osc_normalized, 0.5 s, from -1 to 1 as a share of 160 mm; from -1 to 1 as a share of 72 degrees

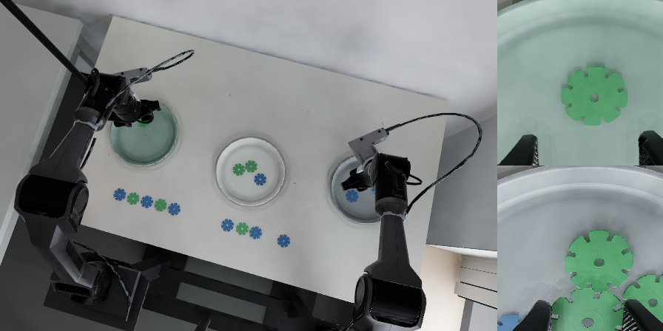R 419 -270 43, 1 -3 -100, 65 -76 3, 31. L 398 328 48, -4 1 -100, 50 -87 -3, 43. Camera 224 -37 986, 15 6 -99, 29 -96 -1

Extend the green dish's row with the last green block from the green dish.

[0.001, 0.000, -0.003, 0.000, 0.000, 0.000, 0.48, 0.000, -0.002, -0.003, -0.001, 0.002, 0.000, 0.08]
